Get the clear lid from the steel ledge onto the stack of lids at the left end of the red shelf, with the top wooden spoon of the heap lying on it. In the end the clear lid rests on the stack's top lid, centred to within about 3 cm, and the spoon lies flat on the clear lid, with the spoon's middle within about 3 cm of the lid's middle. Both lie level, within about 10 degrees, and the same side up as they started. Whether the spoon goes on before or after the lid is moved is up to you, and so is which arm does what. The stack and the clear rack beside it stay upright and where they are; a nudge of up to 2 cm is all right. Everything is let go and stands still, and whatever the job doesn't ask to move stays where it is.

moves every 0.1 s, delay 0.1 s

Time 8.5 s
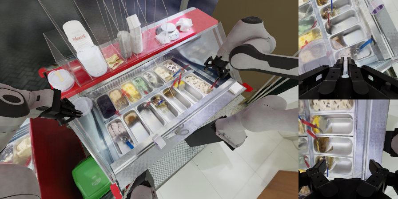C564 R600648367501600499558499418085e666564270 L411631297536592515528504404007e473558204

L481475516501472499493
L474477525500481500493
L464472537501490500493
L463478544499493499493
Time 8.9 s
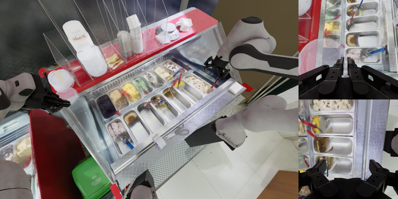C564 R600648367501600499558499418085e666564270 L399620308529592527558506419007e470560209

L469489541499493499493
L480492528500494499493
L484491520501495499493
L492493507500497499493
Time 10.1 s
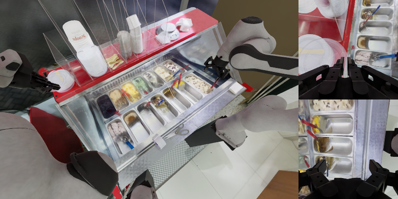C564 R600648367501600499558499418085e666564270 L386616325527592530567504426007e458571228

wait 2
L497500507
L495501514
L492503522
L492504524
L492503522
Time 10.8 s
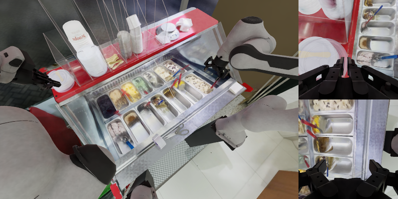C564 R600648367501600499558499418085e666564270 L384617331526592530567505426007e455576233

L493503520
L495506515
L497509510
L500508505
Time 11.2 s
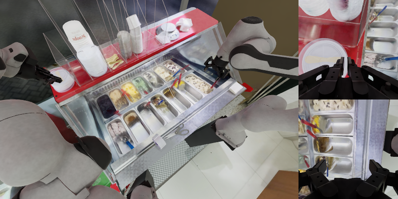C564 R600648367501600499558499418085e666564270 L382620338527592529567504426007e449583238

L500505503
L500503502
hold
L500500501501500501514
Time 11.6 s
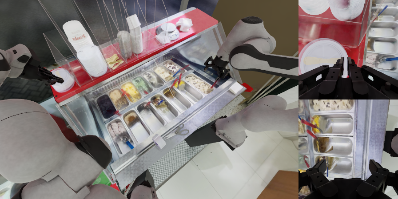C564 R600648367501600499558499418085e666564270 L382622339527592529567504426007e449584239

L500500501501500500512
L500500500500500500512
hold
hold
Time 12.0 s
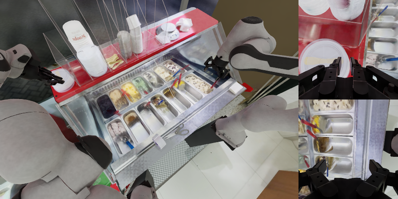C564 R600648367501600499558499418085e666564270 L382622340526592530567505426020e450584239

hold
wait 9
L502492498
L503483496
L513482482501501502500
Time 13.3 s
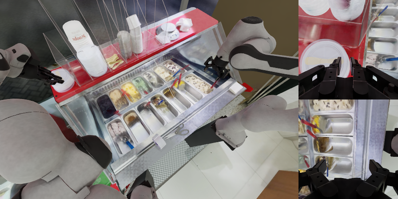C564 R600648367501600499558499418085e666564270 L382620339526592530567505426020e451582237

L522488468501502503500
L539498459502502505500
L547501460502502505500
L555507485504504513494
